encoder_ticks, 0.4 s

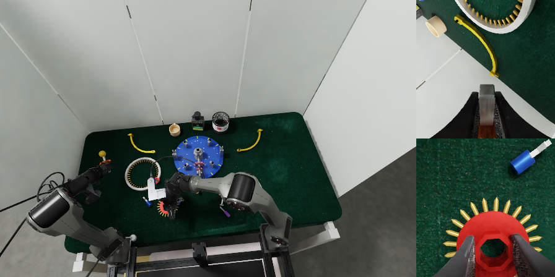R joints 66 121 -80 16 40 -43, 155 127 70, -5 33 -94, 99 13 -1, 33. L joints 44 96 -35 -79 54 -96, 319 379 137, 71 -42 -57, -9 74 -67, 12. Camera -141 -42 1051, 53 -3 -85, -8 -100 -1
2794,3422,1134,2227,2502,1561,33,2553,3143,1646,1150,2663,961,12

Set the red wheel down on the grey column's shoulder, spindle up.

2648,3351,1131,2161,2559,1728,22,2553,3143,1646,1150,2663,961,1
